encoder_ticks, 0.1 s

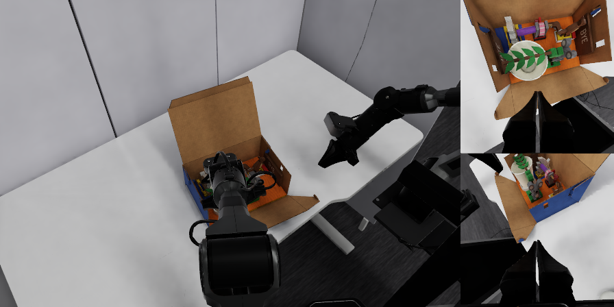R joints 8 72 -28 51 44 -79, 202 -152 113, 21 61 -76, 79 -56 -24, 0. L joints -34 86 -48 -9 40 -3, 245 114 108, 19 -24 -95, -44 -88 14, 0. Camera -128 424 879, 51 -40 -76, -62 -79 0
2142,2872,1727,2631,2554,1153,0,1664,3026,1497,1946,2508,2017,0

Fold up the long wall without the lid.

2139,2869,1727,2626,2538,1162,0,1456,3015,1583,2295,2428,1580,0
